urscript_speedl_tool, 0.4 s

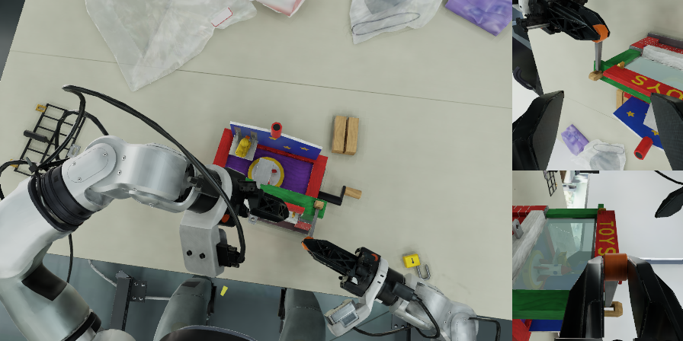R 76 637 51, -88 1 48, -2 -100 -1, 15. L 7 556 87, 61 79 -9, -77 62 17, 60. Camera 837, 0 97 24, 100 0 0

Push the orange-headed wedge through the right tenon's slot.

speedl(in_tool([-0.021, -0.001, 0.004, 0.00, 0.00, 0.00]), a=5) # right
rq_move(255) # right
speedl(in_tool([0.000, 0.000, 0.000, 0.00, 0.00, 0.00]), a=5) # left
rq_move(71) # left
